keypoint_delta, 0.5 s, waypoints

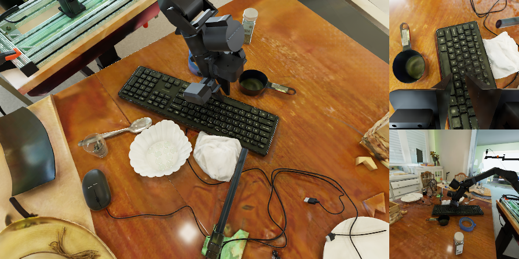R 70 546 374, 40 87 -28, -58 0 -81, 23. Camera 621, -1 89 45, 100 1 0

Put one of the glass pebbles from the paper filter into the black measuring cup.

R345488384451520493437519522
